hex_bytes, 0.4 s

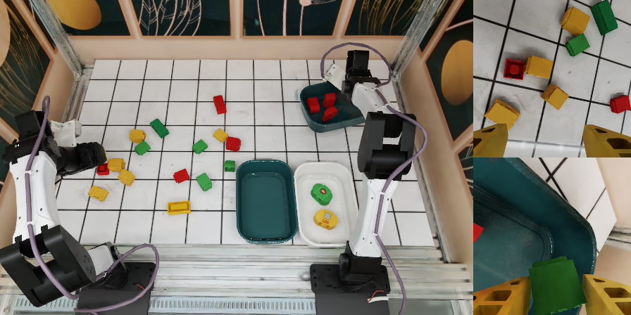R 369 880 737, 30 74 60, 52 -66 55, 36. L -391 794 433, 14 88 46, 95 -25 20, 53. Camera 964, -1 88 48, 100 1 0

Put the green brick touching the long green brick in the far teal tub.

7BD7338F87C77CD851FFF8008008008008008006B0
